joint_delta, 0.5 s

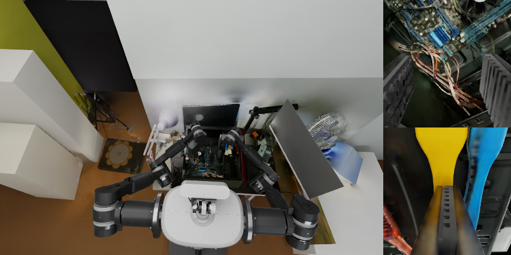R joints 141 -93 41 80 28 -108 53, 553 -192 191, 21 0 -98, 2 100 0, 0. L joints -124 -114 140 -88 -23 122 -119, 453 22 252, -8 -11 -99, 79 -61 0, 40. Camera -126 30 1492, 52 4 -85, 6 -100 -1

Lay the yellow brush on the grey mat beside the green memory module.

R495501498498497502499500 L500500500500500500500499
